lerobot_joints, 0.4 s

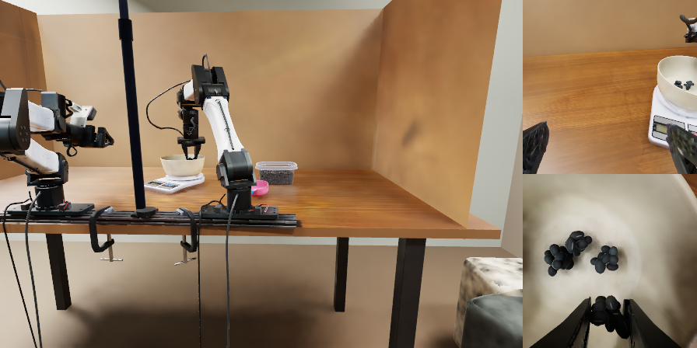R joints 30 133 121 -72 0 10, 416 -12 94, 9 5 -100, 34 -94 -2, 21. L joints 19 23 12 -7 29 8, 255 255 185, 95 -17 -27, -18 -98 0, 96. Camera -767 -351 290, 98 6 -20, 6 -100 0
{"right_j1.pos": 30.1, "right_j2.pos": 133.3, "right_j3.pos": 120.6, "right_j4.pos": -71.7, "right_j5.pos": 0.5, "right_j6.pos": 10.4, "right_grip.pos": 22, "left_j1.pos": 19.3, "left_j2.pos": 23.0, "left_j3.pos": 12.0, "left_j4.pos": -7.2, "left_j5.pos": 28.7, "left_j6.pos": 8.3, "left_grip.pos": 99}

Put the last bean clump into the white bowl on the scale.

{"right_j1.pos": 31.0, "right_j2.pos": 134.9, "right_j3.pos": 120.7, "right_j4.pos": -71.5, "right_j5.pos": 1.2, "right_j6.pos": 11.6, "right_grip.pos": 21, "left_j1.pos": 19.3, "left_j2.pos": 23.0, "left_j3.pos": 12.0, "left_j4.pos": -7.2, "left_j5.pos": 28.7, "left_j6.pos": 8.3, "left_grip.pos": 100}
